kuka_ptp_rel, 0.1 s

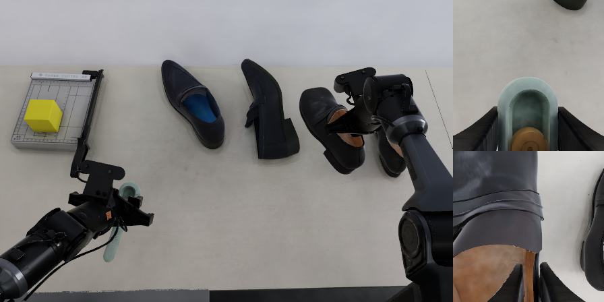R joints 2 102 -83 -5 60 -12, 403 -327 177, 27 -9 -96, 20 -97 15, 13. L joints -28 67 -31 14 22 -23, 258 173 145, 55 -22 -81, -31 -95 4, 42. Camera -11 3 859, 47 -5 -88, -4 -100 4

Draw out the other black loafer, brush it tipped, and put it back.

R: PTP_REL {A1 0.08, A2 2.36, A3 -0.90, A4 -1.20, A5 -1.41, A6 1.88}
R: GRIP(0.0)
L: GRIP(0.1)
